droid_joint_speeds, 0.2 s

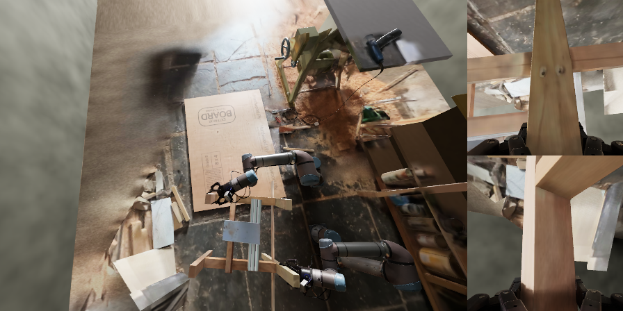R joints 92 -57 56 -160 -72 -9, 885 -67 565, 90 33 -28, -36 93 -7, 63. L joints 85 -115 121 -160 -94 9, 500 384 496, 89 -14 -42, 20 97 10, 54. Camera 745 5 1651, -3 -30 -95, -99 10 0

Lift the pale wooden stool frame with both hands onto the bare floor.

[0.08, 0.03, -0.05, 0.00, -0.08, 0.03, 0.75, 0.21, 0.07, -0.04, -0.01, -0.19, 0.09, 0.84]
